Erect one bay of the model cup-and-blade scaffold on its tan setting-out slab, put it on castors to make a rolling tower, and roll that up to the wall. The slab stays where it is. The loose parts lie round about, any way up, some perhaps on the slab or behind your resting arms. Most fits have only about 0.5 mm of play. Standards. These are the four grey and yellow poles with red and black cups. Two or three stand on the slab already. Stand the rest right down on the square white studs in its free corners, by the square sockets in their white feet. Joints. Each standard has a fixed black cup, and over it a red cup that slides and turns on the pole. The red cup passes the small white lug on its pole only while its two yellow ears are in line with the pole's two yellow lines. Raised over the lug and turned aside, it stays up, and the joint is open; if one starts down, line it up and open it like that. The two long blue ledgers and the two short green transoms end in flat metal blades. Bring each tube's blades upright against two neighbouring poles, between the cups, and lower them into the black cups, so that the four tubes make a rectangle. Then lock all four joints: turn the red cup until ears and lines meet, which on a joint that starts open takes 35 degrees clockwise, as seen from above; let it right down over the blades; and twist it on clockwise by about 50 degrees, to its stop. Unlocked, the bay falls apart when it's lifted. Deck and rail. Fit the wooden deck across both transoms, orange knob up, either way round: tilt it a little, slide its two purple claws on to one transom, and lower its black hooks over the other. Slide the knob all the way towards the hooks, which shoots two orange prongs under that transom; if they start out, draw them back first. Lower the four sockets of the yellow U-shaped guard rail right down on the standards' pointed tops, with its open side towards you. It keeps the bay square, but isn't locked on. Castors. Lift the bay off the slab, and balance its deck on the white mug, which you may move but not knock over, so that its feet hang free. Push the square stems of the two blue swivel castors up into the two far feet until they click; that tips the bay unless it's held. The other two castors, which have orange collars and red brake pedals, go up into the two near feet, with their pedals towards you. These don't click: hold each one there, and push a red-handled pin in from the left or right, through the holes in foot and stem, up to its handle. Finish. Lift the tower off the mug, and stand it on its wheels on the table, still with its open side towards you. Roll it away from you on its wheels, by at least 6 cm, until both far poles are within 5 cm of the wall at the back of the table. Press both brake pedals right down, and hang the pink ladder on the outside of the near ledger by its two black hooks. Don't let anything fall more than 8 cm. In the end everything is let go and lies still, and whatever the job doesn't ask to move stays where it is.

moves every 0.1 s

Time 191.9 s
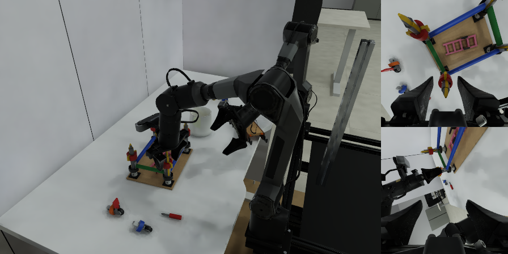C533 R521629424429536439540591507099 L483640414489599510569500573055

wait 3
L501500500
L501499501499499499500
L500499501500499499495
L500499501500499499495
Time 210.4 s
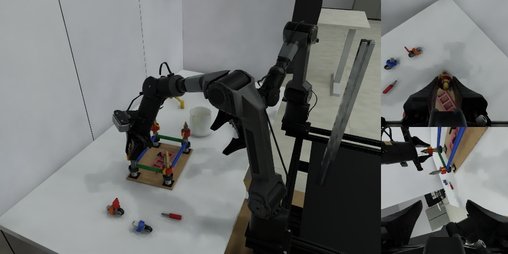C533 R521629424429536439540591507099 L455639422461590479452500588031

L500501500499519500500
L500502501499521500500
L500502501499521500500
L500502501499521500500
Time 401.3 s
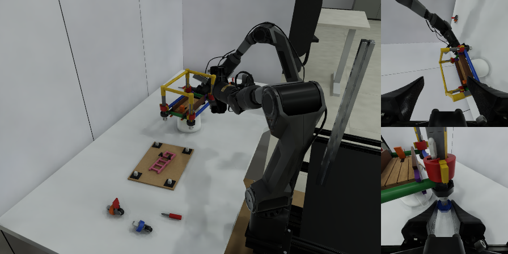C533 R496652521429545445439502580028 L518605474469525592507597476098

R499495500 L491479517501495475500
R499496500 L489485519501495473500
R499497500 L489492521501495473460
R499498500 L489495522501496473460
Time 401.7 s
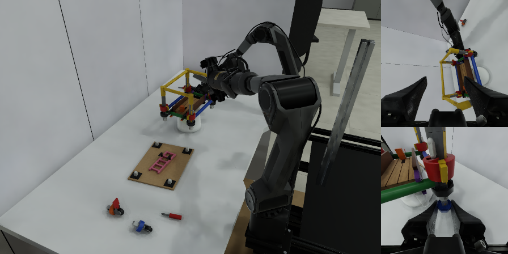C533 R496651521429545445439502579028 L514601479470531590530593478085

R499498500 L489495523501495473460
L490494523502495472460
L490493523502495472460
L490493523502495472464
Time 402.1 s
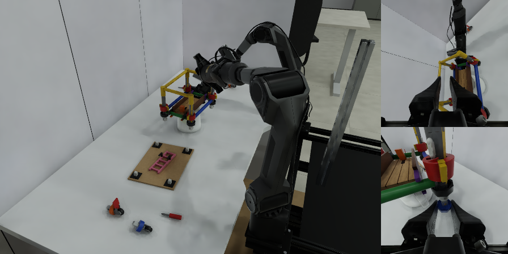C533 R496651521429545445439501579028 L509600488475539588559579482011

L491493523501496473480
L491493522501496474500
L491493522501496473500
L491492522501496473500
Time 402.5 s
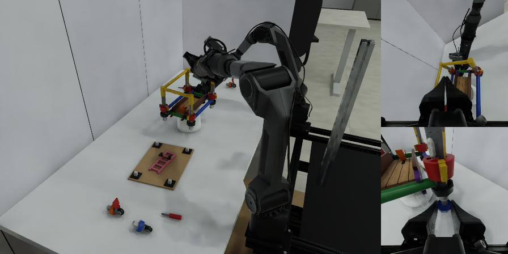C533 R496651521429544445439501579028 L505600494480544587577563486000

L492492522502496472500
L492492522502496472500
L493491523502496473500
L493491523502496473500
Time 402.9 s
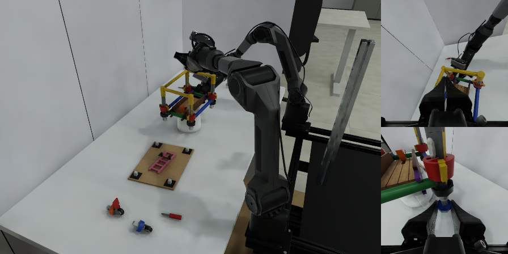C533 R496651521429544445439501579028 L501599502487548587592539492000

L493492525501496473500
L493492526501496473500
L496498529501497477500
L499502529501498483500
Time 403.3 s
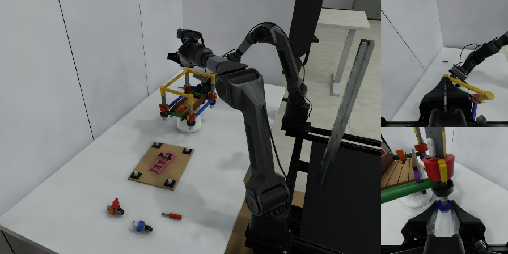C533 R496651521429544445439501579028 L497599512495550587599513499000

L501504527501499488500
L503502521501500491500
L506503514501501494500
L506504508501502497500
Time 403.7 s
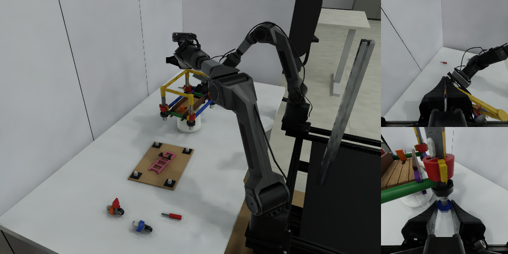C533 R496651521429544445439501579028 L496604519498551586600502501000

L506503505
L506501504
L505501504
L505502503
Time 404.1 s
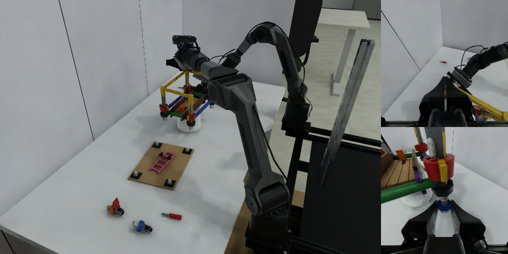C533 R496651521429544445439501579028 L496607520499550586600501501000

L505504502
L505504502
L505503501
L506502500
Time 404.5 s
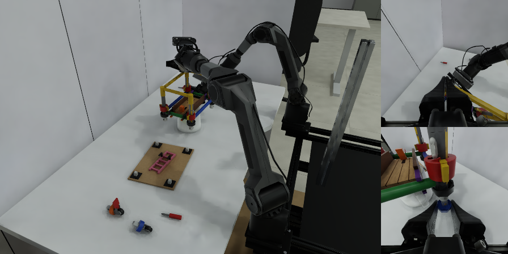C533 R496651521429545445439501579028 L496607521498549587600502501000

L506502500
L506502499
L506502499
L506502499
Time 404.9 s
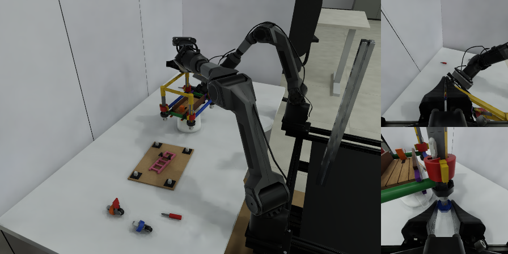C533 R496651521429545445439501579028 L496607521498548588600501501000

L505502499
L504501499
L503501500
L503502500
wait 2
R500496499
R500493499
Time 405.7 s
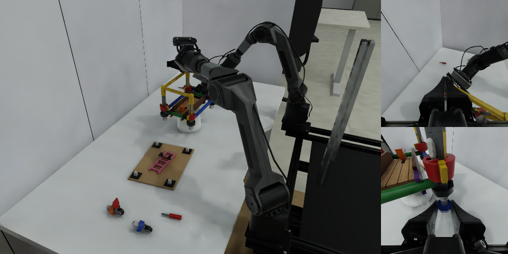C533 R496651521430545445439502579028 L497607521499548588600501501000

R500493500
R500491499 L500502500
R500488500 L500504500
R500488500 L499504500
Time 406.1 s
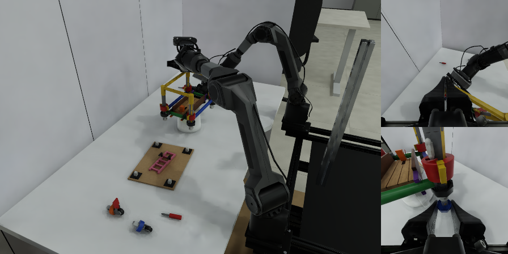C533 R496651521430546445439503580028 L497607521499548588600501500000

R499489499 L499505500
R499490500 L499506500
R498490500 L499506500
R498490500 L499506500
